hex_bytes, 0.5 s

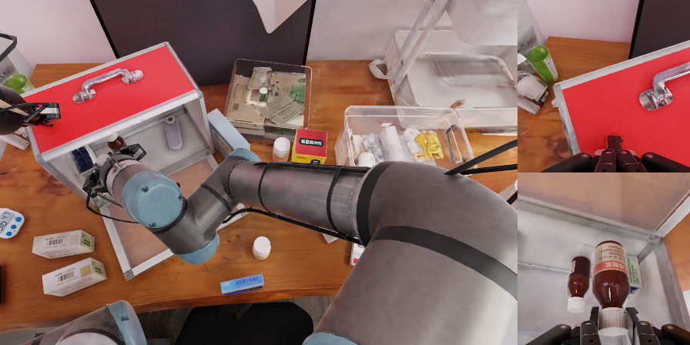R -322 605 322, -60 61 52, -66 0 -75, 32. L -395 492 352, -8 87 48, 99 1 16, 0. Camera 753, 2 89 45, 100 -2 0

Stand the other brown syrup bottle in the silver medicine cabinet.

7D683293A8078DB7FEFF3800800800800800800FFE
